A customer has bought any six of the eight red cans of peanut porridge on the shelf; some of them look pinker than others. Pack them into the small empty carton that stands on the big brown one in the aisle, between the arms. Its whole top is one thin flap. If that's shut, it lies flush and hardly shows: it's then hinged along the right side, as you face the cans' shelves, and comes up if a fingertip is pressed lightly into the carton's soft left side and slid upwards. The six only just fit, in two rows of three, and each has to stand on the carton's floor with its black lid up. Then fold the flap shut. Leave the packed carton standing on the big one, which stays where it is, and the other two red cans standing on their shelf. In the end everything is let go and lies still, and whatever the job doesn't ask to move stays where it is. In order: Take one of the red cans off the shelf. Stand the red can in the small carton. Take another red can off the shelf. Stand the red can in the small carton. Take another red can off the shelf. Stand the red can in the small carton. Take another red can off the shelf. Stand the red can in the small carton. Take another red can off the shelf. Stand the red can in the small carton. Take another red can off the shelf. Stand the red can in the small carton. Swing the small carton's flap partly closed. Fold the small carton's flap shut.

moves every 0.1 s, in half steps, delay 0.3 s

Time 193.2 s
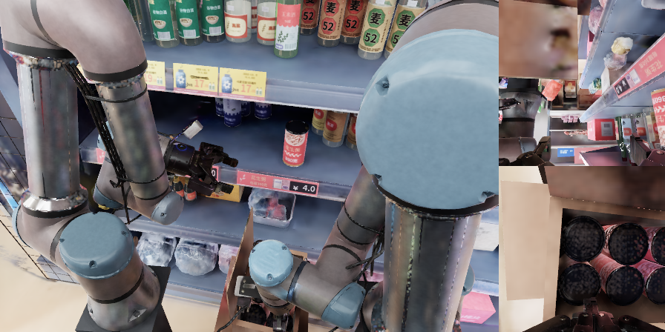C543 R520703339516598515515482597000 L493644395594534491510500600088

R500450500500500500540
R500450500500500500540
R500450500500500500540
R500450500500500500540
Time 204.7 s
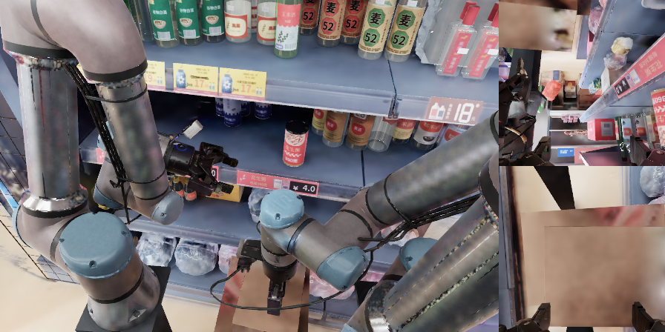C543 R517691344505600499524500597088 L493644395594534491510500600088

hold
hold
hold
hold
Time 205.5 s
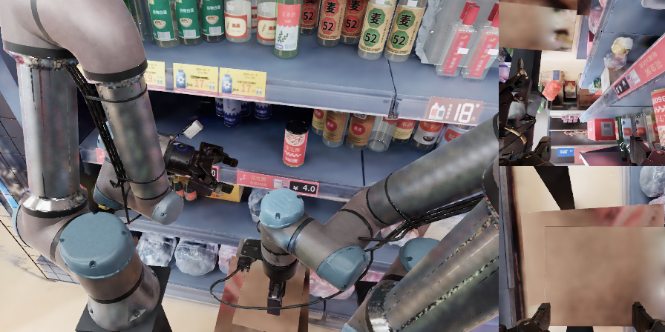C543 R517690344505600499524500597088 L493644395594534491510500600088

hold
hold
hold
hold
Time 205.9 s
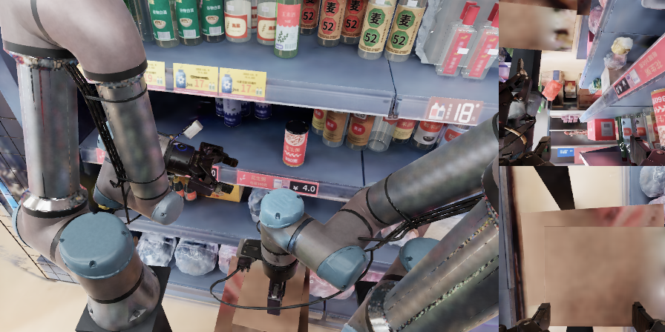C543 R517690344505600499524500597088 L493644395594534491510500600088

done
